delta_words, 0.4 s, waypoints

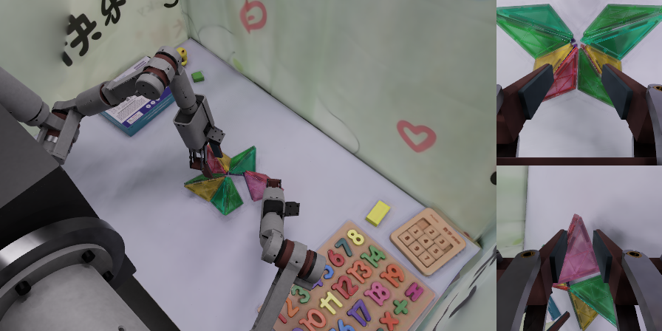R 49 830 458, 6 71 70, -7 70 -71, 29. L -91 823 533, 18 98 -8, -35 -1 -94, 53. Camera 892, -1 84 54, 100 1 0

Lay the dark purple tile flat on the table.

R right 4 up 5 tipnear 2 cw 3 tipleft 6 close 20 L right 13 up 5 away 1 tipaway 1 ccw 6 tipright 4 close 36
